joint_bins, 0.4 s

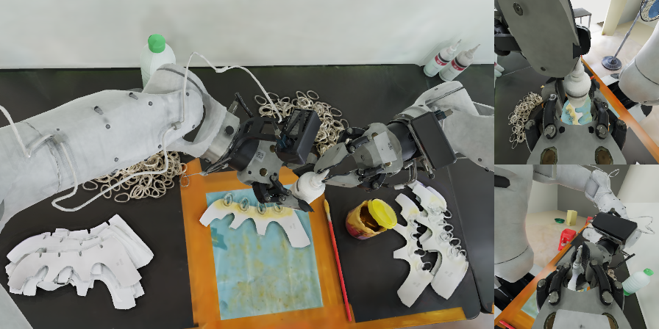R joints 6 -50 -26 -85 -58 -48 -66, 331 -3 343, -42 90 13, 90 40 18, 10. L joints -3 -52 22 -86 48 -53 35, 330 -6 264, -40 -87 -28, -91 42 0, 42. Camera 149 193 885, 33 -16 -93, -4 -99 15

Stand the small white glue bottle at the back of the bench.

139 149 112 94 172 168 169 0 110 144 154 97 84 175 102 47
